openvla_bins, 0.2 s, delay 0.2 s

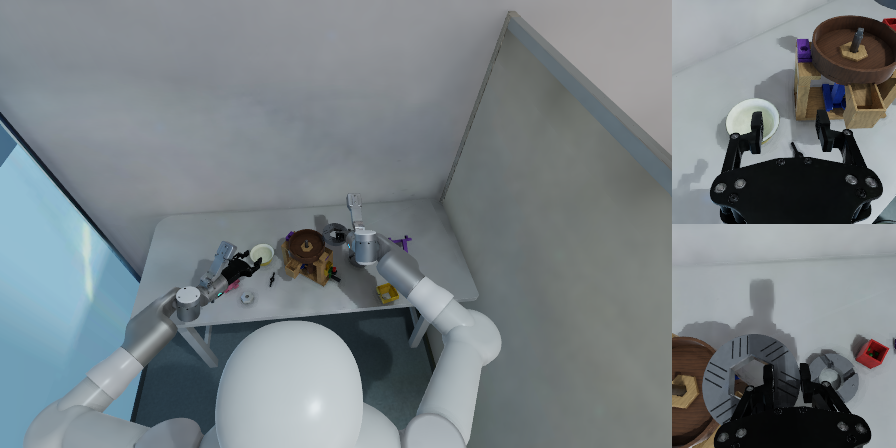R 31 28 1192, -19 -14 97, 98 -7 18, 24. L -272 111 1132, 47 -42 78, 86 41 -31, 45. Camera 1142, 1 -63 -78

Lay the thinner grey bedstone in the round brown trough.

100 132 131 132 121 106 0 128 128 128 128 128 128 161
